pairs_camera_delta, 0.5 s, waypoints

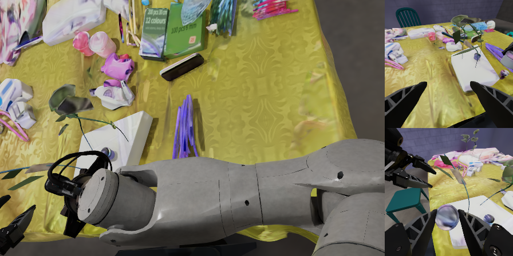R -237 134 691, -57 9 81, 32 -89 32, 38. L -384 172 750, 47 -55 69, 88 18 -45, 82. Camera 704, -37 -34 -86

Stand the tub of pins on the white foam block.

R: position x=+30 y=+6 z=+45 rotation rx=+3.0 ry=+12.8 rz=+1.8 grip=-11
